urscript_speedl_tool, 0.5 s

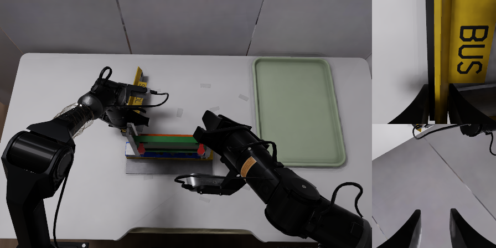R 57 557 230, -44 48 76, -79 -61 -7, 26. L -175 895 349, 0 100 0, 98 0 -17, 16. Camera 929, 1 93 37, 100 -1 0

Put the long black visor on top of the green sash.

speedl(in_tool([0.000, 0.000, 0.000, 0.00, 0.00, 0.00]), a=5) # right
rq_move(189) # right
speedl(in_tool([-0.006, -0.005, -0.033, 0.00, -0.01, -0.01]), a=5) # left
rq_move(255) # left
